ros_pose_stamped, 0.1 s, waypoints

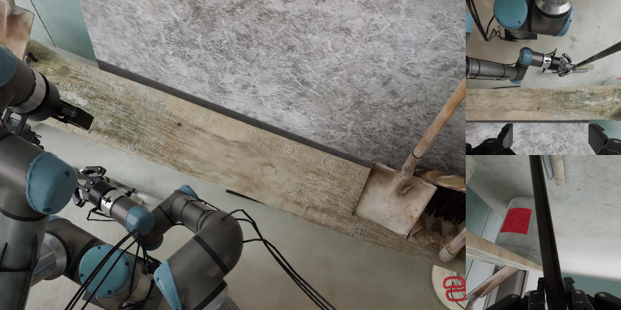R 235 604 403, 23 91 -35, -97 18 -17, 25. L 212 425 1028, 21 1 -98, 0 100 1, 87. Camera -78 -40 1994, 33 13 -94, 38 -93 0
right_pose: {position: {x: 0.2350, y: 0.6037, z: 0.4027}, orientation: {x: -0.563, y: 0.599, z: 0.308, w: 0.480}}
right_gripper: {position: 0.0252}
left_pose: {position: {x: 0.2122, y: 0.4247, z: 1.0278}, orientation: {x: 0.000, y: 0.994, z: 0.005, w: 0.107}}
left_gripper: {position: 0.0874}

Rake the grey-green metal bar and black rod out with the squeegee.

right_pose: {position: {x: 0.2530, y: 0.5937, z: 0.4585}, orientation: {x: -0.561, y: 0.598, z: 0.306, w: 0.485}}
right_gripper: {position: 0.0000}
left_pose: {position: {x: 0.2119, y: 0.4248, z: 1.0276}, orientation: {x: 0.000, y: 0.994, z: 0.005, w: 0.107}}
